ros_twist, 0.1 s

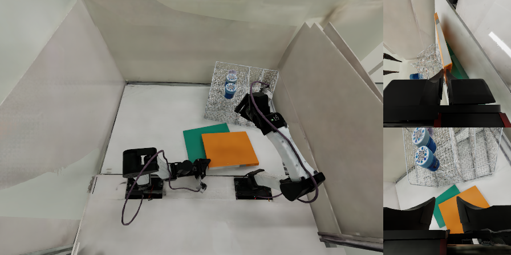R 322 -219 290, 82 -6 -57, -32 -87 -38, 59. L 110 -54 68, 20 -92 -33, -18 30 -94, 5. Camera -164 51 966, 49 -1 -87, 0 -100 1

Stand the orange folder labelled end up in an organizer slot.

right_twist: {linear: {x: -0.165, y: -0.113, z: 0.022}, angular: {x: 0.93, y: 0.45, z: -0.53}}
right_gripper: {position: 0.060}
left_twist: {linear: {x: 0.013, y: -0.031, z: 0.126}, angular: {x: -0.26, y: 0.51, z: 0.05}}
left_gripper: {position: 0.000}
